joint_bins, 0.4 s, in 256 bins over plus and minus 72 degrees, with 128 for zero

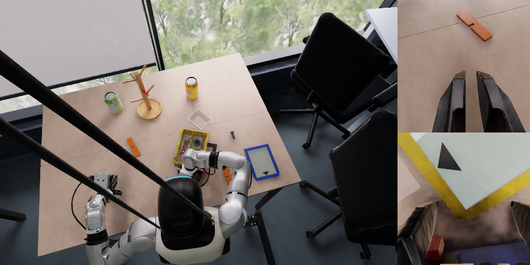R joints -86 -36 86 2 7 4 72, 224 -10 13, -21 11 -97, 46 89 0, 72. L joints 20 52 47 -33 -54 57 -20, 238 290 101, 83 -16 -54, -19 -98 0, 10. Camera -87 -39 1041, 46 -3 -89, -11 -99 -2

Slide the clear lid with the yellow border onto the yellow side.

128 130 128 122 128 136 127 223 128 128 128 128 128 128 128 29
